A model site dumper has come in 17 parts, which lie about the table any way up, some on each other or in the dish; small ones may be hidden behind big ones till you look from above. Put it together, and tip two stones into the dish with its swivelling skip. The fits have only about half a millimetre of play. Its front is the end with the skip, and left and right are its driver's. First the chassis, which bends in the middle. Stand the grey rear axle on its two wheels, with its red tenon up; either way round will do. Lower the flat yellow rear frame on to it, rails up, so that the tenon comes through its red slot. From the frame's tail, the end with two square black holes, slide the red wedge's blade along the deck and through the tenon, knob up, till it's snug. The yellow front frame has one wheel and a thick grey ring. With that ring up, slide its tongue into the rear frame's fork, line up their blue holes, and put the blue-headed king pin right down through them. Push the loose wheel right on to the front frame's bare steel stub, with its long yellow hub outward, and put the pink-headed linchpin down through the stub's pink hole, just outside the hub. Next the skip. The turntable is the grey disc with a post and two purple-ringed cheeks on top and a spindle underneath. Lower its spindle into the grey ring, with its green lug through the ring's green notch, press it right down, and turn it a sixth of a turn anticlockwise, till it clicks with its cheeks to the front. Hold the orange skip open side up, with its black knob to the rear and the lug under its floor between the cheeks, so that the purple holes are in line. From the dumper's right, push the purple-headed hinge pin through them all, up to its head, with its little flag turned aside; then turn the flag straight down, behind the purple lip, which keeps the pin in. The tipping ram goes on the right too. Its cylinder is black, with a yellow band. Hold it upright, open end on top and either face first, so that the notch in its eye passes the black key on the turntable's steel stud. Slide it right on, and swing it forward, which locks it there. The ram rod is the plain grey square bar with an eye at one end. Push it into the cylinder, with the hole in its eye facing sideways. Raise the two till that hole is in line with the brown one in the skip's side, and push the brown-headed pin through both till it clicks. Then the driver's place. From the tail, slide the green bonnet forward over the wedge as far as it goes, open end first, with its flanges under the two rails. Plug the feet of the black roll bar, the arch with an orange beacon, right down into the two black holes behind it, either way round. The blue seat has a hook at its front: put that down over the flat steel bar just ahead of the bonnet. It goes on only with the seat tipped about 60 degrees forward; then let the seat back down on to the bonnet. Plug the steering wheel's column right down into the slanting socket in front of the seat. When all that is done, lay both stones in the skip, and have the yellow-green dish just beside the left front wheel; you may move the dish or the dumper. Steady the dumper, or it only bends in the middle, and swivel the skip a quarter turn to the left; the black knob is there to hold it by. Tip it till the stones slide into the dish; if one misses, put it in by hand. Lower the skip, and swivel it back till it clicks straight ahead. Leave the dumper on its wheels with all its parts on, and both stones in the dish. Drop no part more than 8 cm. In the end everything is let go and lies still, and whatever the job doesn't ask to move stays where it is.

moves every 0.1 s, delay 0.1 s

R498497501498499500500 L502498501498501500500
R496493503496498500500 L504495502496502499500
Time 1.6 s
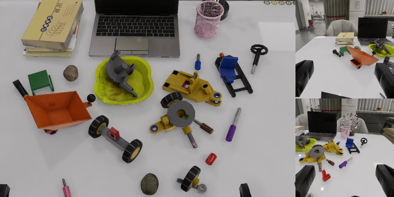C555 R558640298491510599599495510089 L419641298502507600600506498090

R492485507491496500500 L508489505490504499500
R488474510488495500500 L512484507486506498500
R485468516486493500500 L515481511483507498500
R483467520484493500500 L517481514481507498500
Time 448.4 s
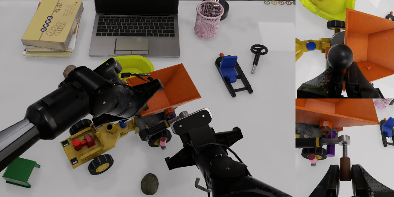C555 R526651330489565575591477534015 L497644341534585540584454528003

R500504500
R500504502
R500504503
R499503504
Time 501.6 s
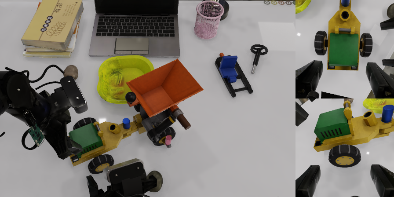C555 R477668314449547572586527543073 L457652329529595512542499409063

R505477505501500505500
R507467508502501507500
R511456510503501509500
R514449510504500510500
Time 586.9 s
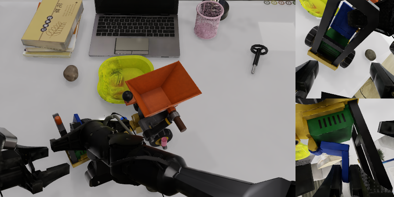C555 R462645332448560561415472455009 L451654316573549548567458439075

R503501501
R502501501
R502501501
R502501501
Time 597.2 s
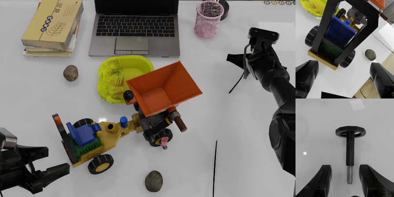C555 R582675402522574563595499467039 L451654316573549548567458439075

R507489503504501500500
R506487503504500500500
R506486503504500500500
R505487503504500499500
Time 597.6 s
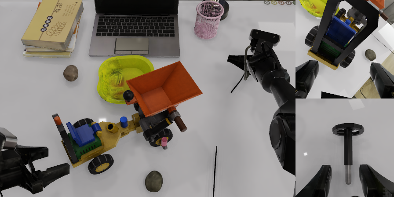C555 R582676402523574563594501466039 L451654316573549548567458439075

R505487503504500500500
R504487503504500500500
R503488502503500500500
R501490502
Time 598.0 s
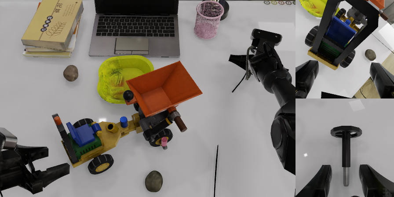C555 R583675403523573565594501466039 L451654316573549548567458439075

R500494501
R499497501
hold
hold
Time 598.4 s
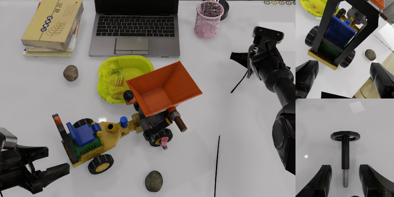C555 R584673403523572566594501466039 L451654316573549548567458439075

hold
R501503503
R502507505501501500500
R504513510
R506520513501501499500
R507522513
R507520512
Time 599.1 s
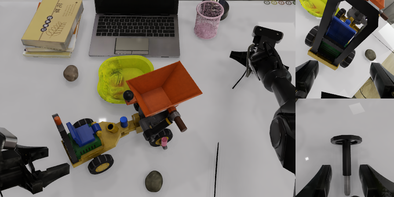C555 R584676406523571567594503465039 L451654316573549548567458439075

R506514509
R504509506
R503507502
R502507500
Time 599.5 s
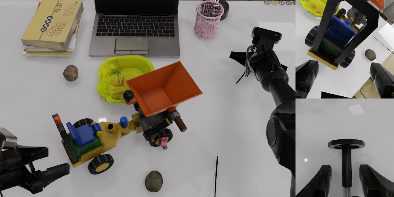C555 R586679409524570568594502465039 L451654316573549548567458439075

R501507499499500500461
R502508498498500500461
R502508498498500500476
R502508498498500500488
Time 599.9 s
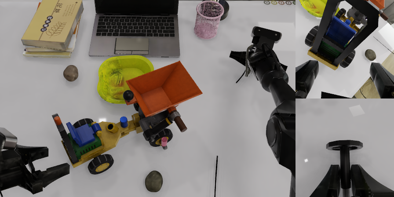C555 R586678409524569568594502465014 L451654316573549548567458439075

R501507498498501500488
R501507498498501500488
R501507497
R501506497
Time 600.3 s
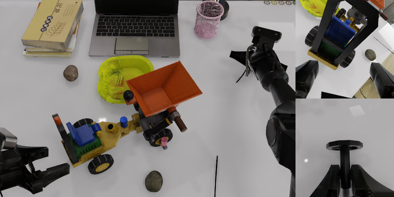C555 R586678410523569568594502466014 L451654316573549548567458439075

R501497497
R501487497
R501480497
R501473498
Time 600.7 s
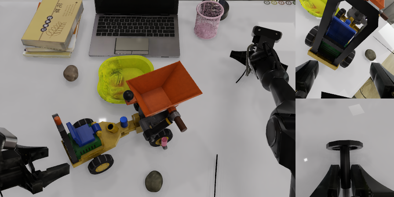C555 R586678409524571567594501465014 L451654316573549548567458439075

R500475499
R500476502503499500490
R499476505505499500490
R499477505505499499490
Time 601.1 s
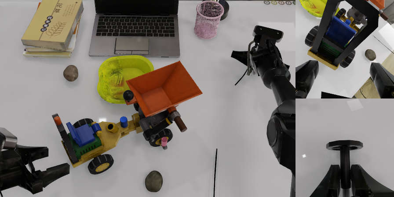C555 R586678407524574563593500464014 L451654316573549548567458439075

R499477506505499499490
R498477506505499499490
R498479505505499499490
R499484504504499500490
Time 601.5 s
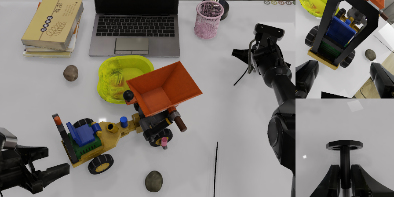C555 R586675408524573564593501464014 L451654316573549548567458439075

R499491503
R499497503
R499500502
hold
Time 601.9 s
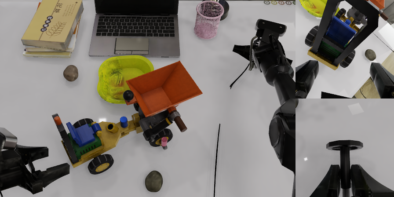C555 R586672408524571566594502465014 L451654316573549548567458439075

hold
hold
hold
hold
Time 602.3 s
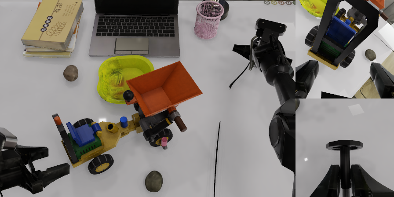C555 R586671409524571567594502465014 L451654316573549548567458439075

hold
R500502500
R500502500
hold
R495496499501498499490 L501493498502502501500
R491491499502495498490 L502485497503503502500
R479477498504490495490 L503468493507506506500
